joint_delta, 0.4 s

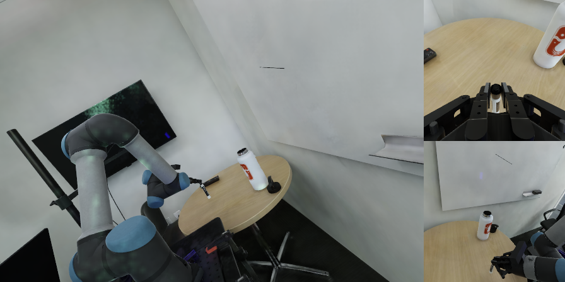R joints -162 -55 122 -193 -125 35, 573 176 181, 64 -40 -66, -50 -87 3, 16. Camera -299 -545 546, 85 49 -18, 35 -79 -50

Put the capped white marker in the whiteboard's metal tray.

R497324502722508472484
